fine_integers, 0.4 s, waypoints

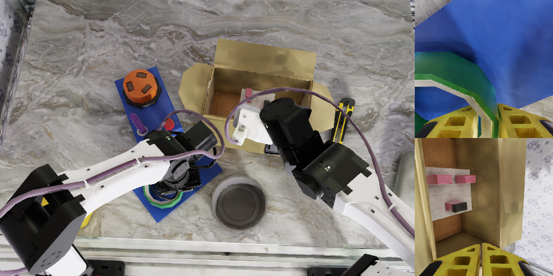R 323 -116 219, 76 10 -64, 64 -15 75, 0. L 211 91 34, 1 0 -100, 22 -98 0, 13. Camera -3 -5 935, 35 3 -94, 4 -100 -2
32343,-11636,21918,18349,16605,9634,0,21131,9058,3449,31206,3429,161,1313

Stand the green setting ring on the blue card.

32343,-11636,21918,18330,16622,9490,0,20624,9548,2727,31390,3447,-68,3580
